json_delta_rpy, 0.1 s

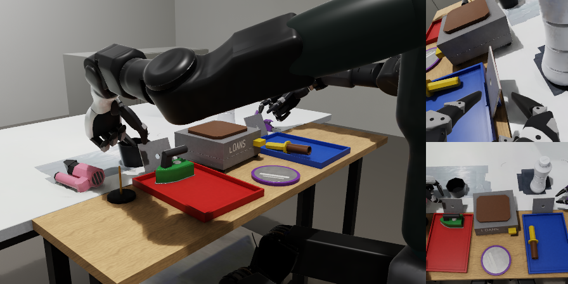R 557 -212 77, -2 89 -46, 94 -14 -30, 31, tips 21 67 204, 17 119 202, 3 69 135, -20 76 137, -43 84 138. L 565 241 79, -24 -60 -76, 95 3 -33, 33, tips 6 85 185, 10 139 181, 20 97 133, 42 104 129, 65 111 125. Camera -164 746 349, 67 -68 -29, -72 -70 0

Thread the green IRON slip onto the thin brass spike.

{"right": {"grip": 0.31}, "left": {"position": {"x": -0.5, "y": -2.0, "z": -2.4}, "grip": 0.34}}
